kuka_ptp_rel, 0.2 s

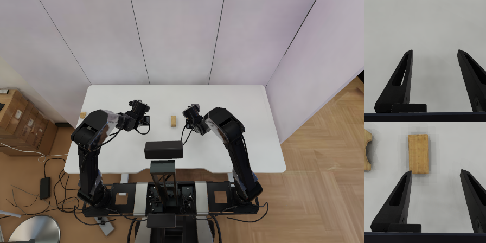R joints 34 130 -56 -15 -16 25, 396 -126 69, 60 4 -80, 7 -100 0, 57. L joints -30 118 -57 -3 16 -26, 384 160 124, 57 -1 -82, -1 -100 0, 53. Camera -154 -50 1036, 50 -1 -87, -2 -100 0

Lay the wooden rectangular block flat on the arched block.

R: PTP_REL {A1 0.17, A2 2.39, A3 -3.30, A4 1.24, A5 -0.05, A6 0.40}
R: GRIP(55.9)
L: PTP_REL {A1 1.55, A2 -1.08, A3 2.11, A4 -1.36, A5 -0.88, A6 1.42}
L: GRIP(53.5)
